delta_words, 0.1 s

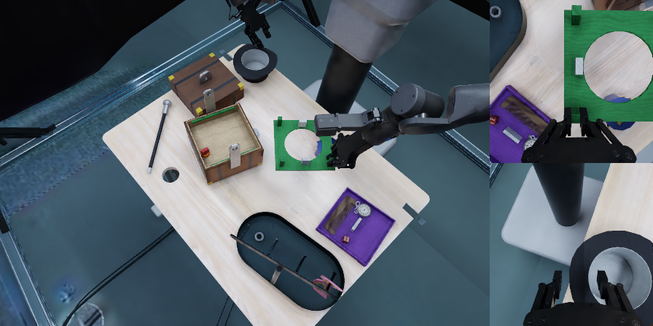R 64 782 838, 51 82 -27, -48 1 -88, 45. L 218 740 375, -41 91 0, 1 0 100, 11. Camera 879, 0 90 45, 100 0 0

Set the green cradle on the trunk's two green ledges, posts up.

R right 0 tipaway 0 open 1 L left 29 up 11 away 26 ccw 5 close 11
